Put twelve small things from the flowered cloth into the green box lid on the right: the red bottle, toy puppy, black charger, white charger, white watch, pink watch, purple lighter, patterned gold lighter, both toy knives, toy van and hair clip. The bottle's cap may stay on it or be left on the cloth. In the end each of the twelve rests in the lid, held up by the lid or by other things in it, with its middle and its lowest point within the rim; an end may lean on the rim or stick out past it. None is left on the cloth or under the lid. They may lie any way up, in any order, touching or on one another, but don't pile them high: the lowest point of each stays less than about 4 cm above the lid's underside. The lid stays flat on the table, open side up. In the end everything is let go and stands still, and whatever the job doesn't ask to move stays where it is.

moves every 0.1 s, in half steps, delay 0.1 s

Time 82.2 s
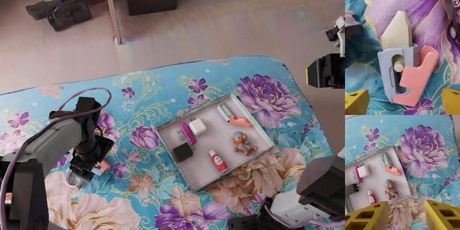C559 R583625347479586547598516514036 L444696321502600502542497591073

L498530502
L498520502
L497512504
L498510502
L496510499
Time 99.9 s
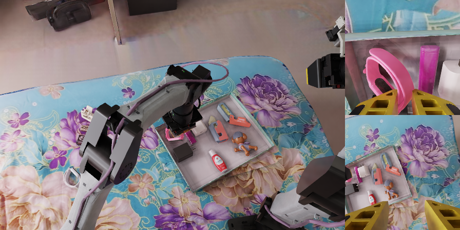C559 R583625347479586547598516514036 L505693348502600499588499548012

L500496500500502500508
L490478498498500502500
L481460495
L436446495498490502500
L399436496502482500500
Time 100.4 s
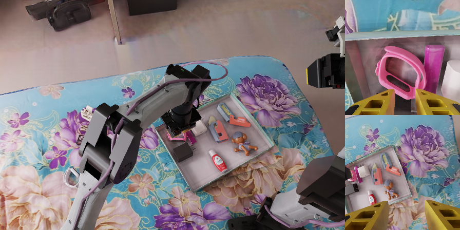C559 R583625347479586547598516514036 L503692347501600497587501549020

L357442495504470499531
L336456495504464499531
L336476497506460499516
L340490500506458499500
L343492501509460497500
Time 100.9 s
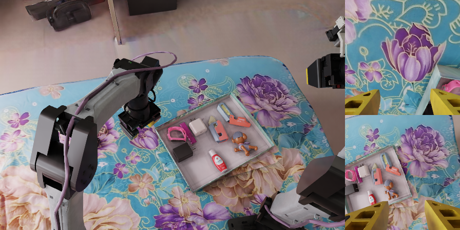C559 R583625347479586547598516514036 L472685345501600495572502570051

L345490501509460497500
L359488503510470500500
L375488504508478499500
L410492502506490501500
L435492503506496501500
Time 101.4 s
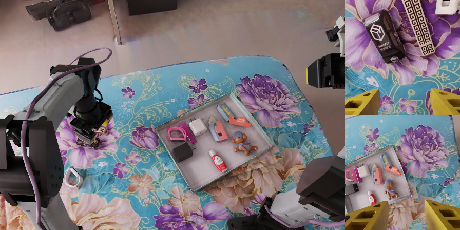C559 R583625347479586547598516514036 L441685343503600497548501588051

L469490503506502501500
L489488502506506501500
L497488504506506501500
L500488502504506501500
L500488502504506501500
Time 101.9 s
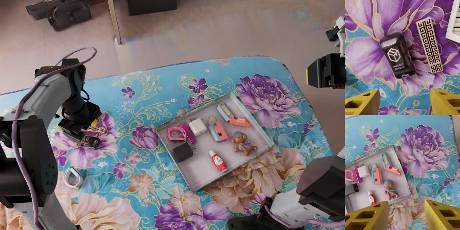C559 R583625347479586547598516514036 L435686343503600498546501589051

L500488502504506501500
L500490502
L500492502
hold
hold
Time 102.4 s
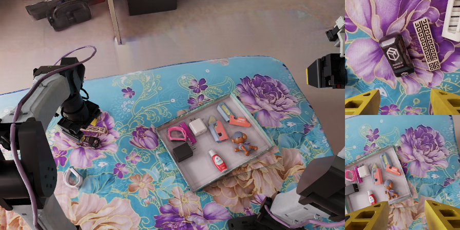C559 R583625347479586547598516514036 L435684343503600500548499588051

hold
L488514508504484501500
L477530514506470501500
L474550512506456501500
L478562510504448501500
